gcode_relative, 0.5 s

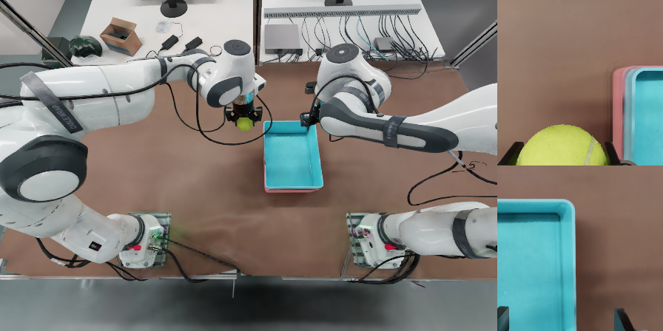R 378 -243 257, 0 -17 -99, -3 -99 17, 84. L 422 54 228, -1 -2 -100, -2 -100 2, 66. Camera -16 29 939, 33 2 -94, -1 -100 -2

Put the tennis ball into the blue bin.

T1 G91 G1 X22.2 Y-129.9 Z12.6 A-0.1 B0.0 C0.0 S84.8
T2 G91 G1 X-54.4 Y-115.4 Z0.2 A-0.2 B0.3 C-0.4 S25.5
